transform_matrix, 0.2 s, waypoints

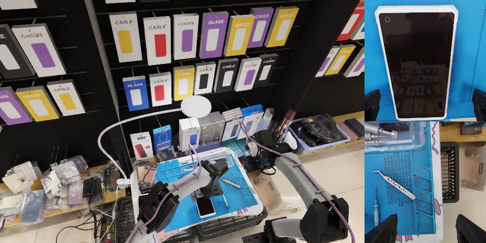R 273 -312 168, 33 1 -94, 0 -100 -1, 54. L 231 -89 47, 2 -3 -100, 3 -100 3, 88. Camera -139 99 1000, 66 -14 -74, -21 -98 0
right matrix: 0.944 -0.001 0.329 0.273 -0.003 -1.000 0.007 -0.312 0.329 -0.008 -0.944 0.168; gripper: 0.054
left matrix: 0.999 0.026 0.020 0.231 0.026 -0.999 -0.028 -0.089 0.019 0.029 -0.999 0.047; gripper: 0.088

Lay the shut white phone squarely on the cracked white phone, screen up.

right matrix: 0.944 0.000 0.330 0.272 -0.001 -1.000 0.004 -0.313 0.330 -0.004 -0.944 0.167
left matrix: 0.999 0.034 -0.007 0.230 0.034 -0.999 0.017 -0.083 -0.007 -0.018 -1.000 0.013; gripper: 0.090
